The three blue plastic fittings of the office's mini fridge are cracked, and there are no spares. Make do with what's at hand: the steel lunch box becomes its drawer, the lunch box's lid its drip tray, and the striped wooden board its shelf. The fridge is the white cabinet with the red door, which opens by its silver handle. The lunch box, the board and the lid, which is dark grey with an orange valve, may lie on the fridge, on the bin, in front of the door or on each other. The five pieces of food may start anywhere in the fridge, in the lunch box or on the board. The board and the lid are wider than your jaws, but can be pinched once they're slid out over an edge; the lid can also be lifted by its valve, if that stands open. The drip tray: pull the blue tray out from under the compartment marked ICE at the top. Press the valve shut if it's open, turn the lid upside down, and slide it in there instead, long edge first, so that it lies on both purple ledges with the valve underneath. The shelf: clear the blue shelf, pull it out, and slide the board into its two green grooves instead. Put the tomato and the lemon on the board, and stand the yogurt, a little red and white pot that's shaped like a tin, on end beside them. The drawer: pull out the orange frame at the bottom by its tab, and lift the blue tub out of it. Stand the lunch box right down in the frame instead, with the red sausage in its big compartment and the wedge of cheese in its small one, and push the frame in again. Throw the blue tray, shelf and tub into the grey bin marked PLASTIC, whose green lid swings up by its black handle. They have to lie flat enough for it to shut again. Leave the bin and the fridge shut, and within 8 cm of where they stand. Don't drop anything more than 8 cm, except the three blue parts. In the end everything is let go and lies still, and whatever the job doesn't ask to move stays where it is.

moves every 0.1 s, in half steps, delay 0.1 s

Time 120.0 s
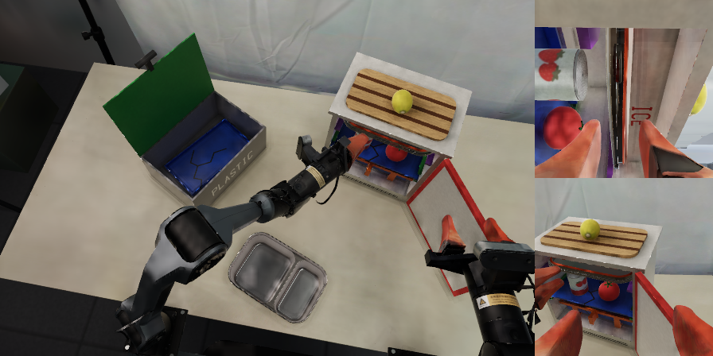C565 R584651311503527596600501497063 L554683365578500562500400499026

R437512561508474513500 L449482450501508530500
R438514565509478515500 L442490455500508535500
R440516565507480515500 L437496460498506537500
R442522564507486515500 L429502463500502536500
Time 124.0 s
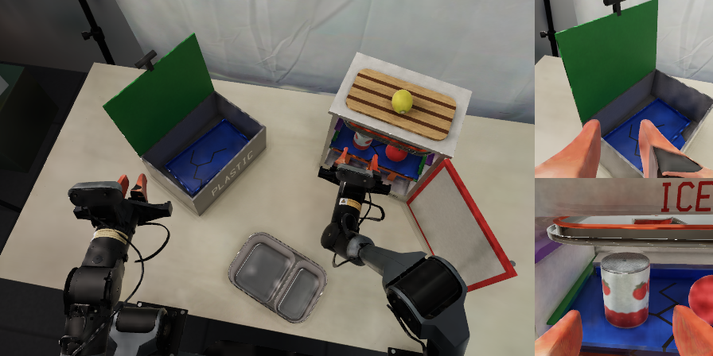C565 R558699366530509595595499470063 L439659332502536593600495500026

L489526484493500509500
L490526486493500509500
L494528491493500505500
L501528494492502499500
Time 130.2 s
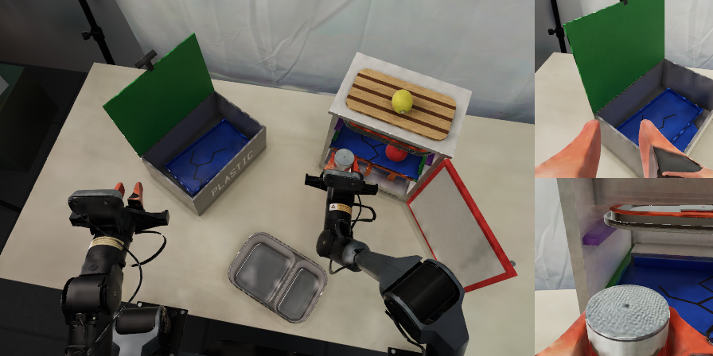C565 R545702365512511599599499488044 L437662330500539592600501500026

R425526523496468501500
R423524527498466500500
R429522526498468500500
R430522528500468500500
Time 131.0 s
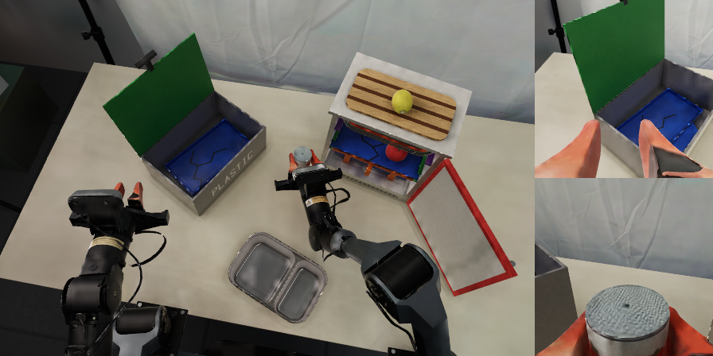C565 R521711373477514596597500524044 L437662330500539592600501500026

R439532526500470498500
R441538522500468498500
R444540519497468496500
R450540518497470496500
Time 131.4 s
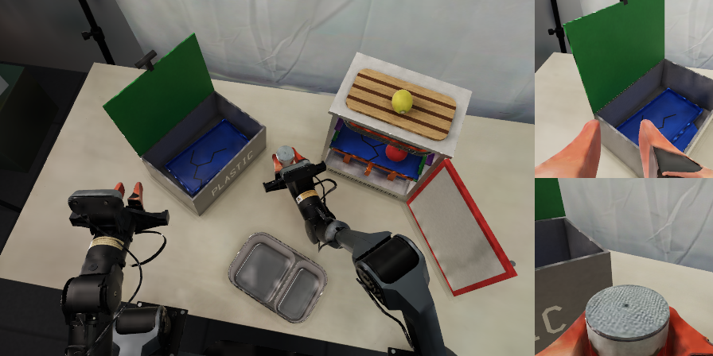C565 R510719377460516590591499541044 L437662330500539592600501500026

R468526513498480498500
R483524509500490498500
R495524507
R499526506
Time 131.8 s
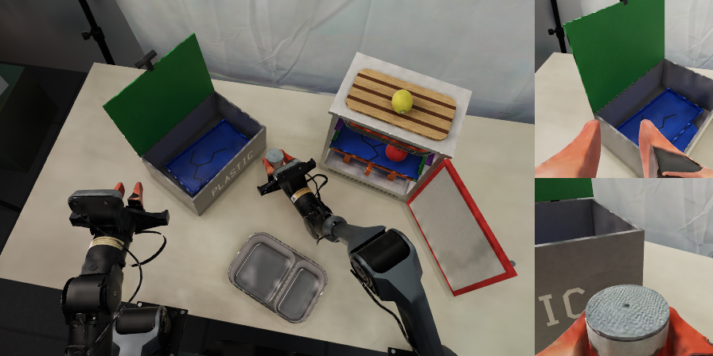C565 R506725378452518586587499549044 L437662330500539592600501500026

R499522506502498502500
R497512507
R497506507
R499504508504498501500
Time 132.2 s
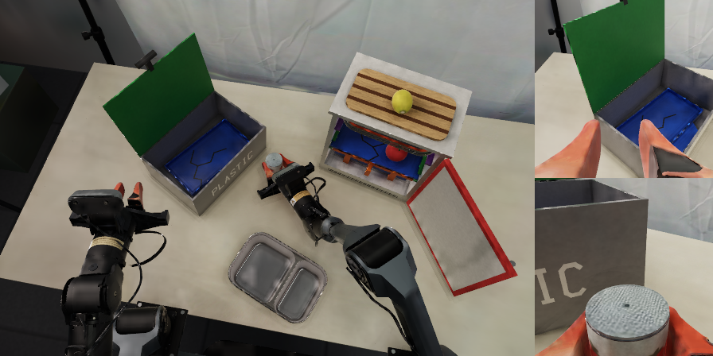C565 R506730378451520585587499550044 L437662330500539592600501500026

R499504508
R499504506
R501498508
R501496506
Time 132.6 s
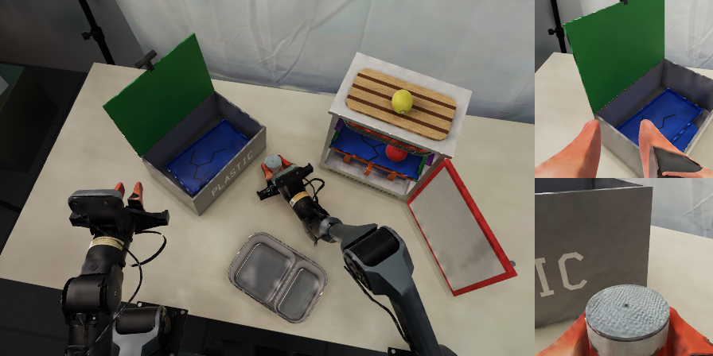C565 R505732378451519585586498550044 L437662330500539592600501500026

R503496506
R503496506
R503496506
R503496506
R503496504
R503496504
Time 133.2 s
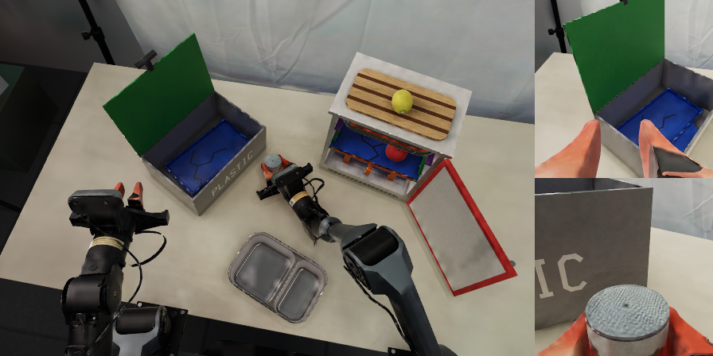C565 R505732378451518585586498550044 L437662330500539592600501500026

R502496502
R502496502
R500496500
hold
R500498500500498502514
R500498500500498500513
R500498500500500500507
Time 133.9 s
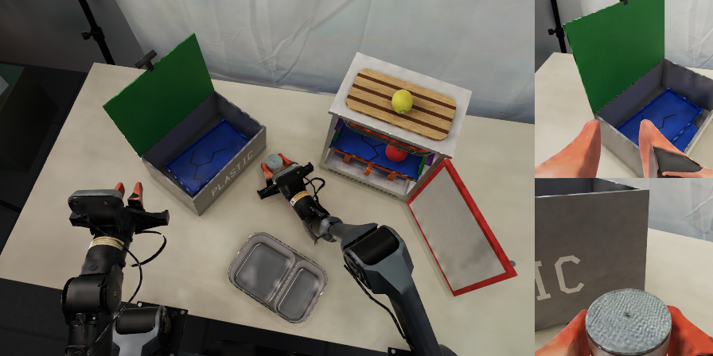C565 R505731379450518585586499551056 L437662330500539592600501500026

hold
hold
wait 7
R514498473500498500514
R530494448500498500514
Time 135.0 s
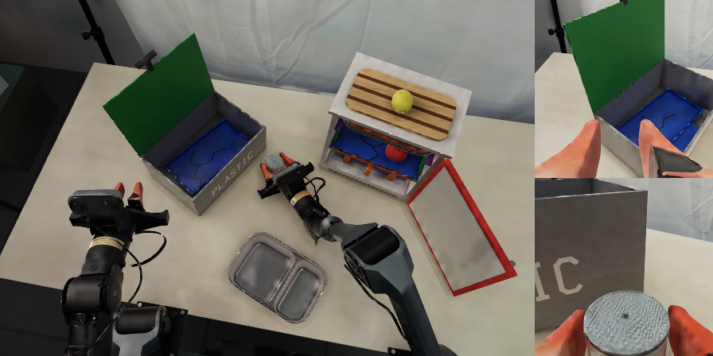C565 R506731378451518585586499550062 L437662330500539592600501500026

R537490431500498500507
R548478435502504502500
R555468442502510502500
R551466455502512502500
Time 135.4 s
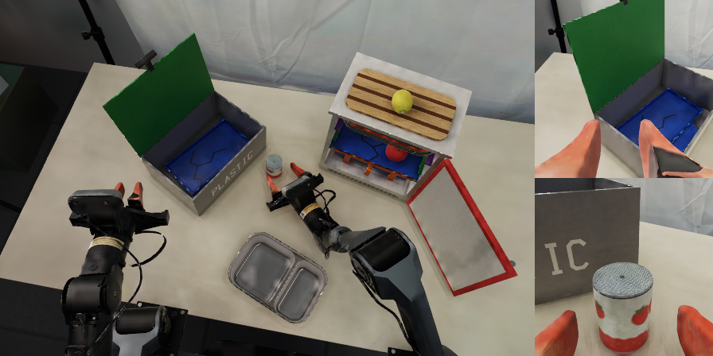C565 R514729367452519586587499549069 L437662330500539592600501500026

R565456475502524502500
R577446489502534502500
R586446492502540502500
R587452490500540500500
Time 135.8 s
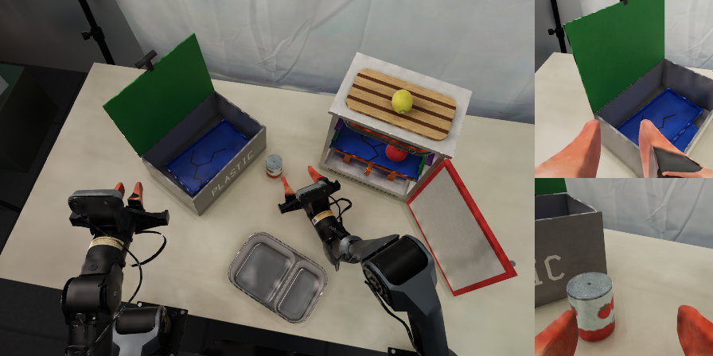C565 R525720365467517593594500534069 L437662330500539592600501500026

R571468488498532500500
R570474484496530499500
R574478480494530499500
R567484479494528499500
